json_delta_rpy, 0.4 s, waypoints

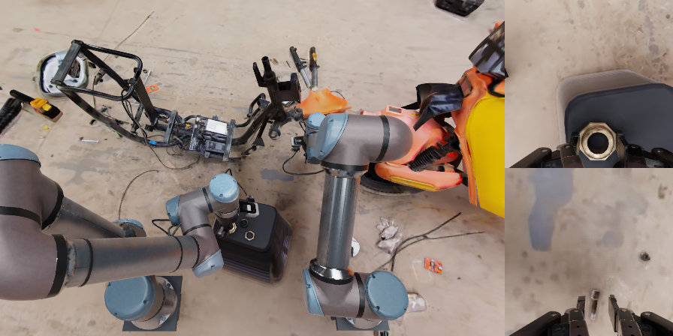R 654 -258 60, 9 -7 -99, 100 2 9, 30. L 243 94 239, 0 0 -100, 92 -40 0, 45. Camera -91 31 1201, 51 -2 -86, 0 -100 2

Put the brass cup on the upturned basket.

{"right": {"position": {"x": 2.0, "y": -5.0, "z": -22.5}, "rotation": {"roll": -0.1, "pitch": 0.0, "yaw": 0.0}}, "left": {"position": {"x": -0.4, "y": -0.8, "z": -0.6}, "rotation": {"roll": -0.4, "pitch": -0.1, "yaw": 0.0}, "grip": 0.66}}
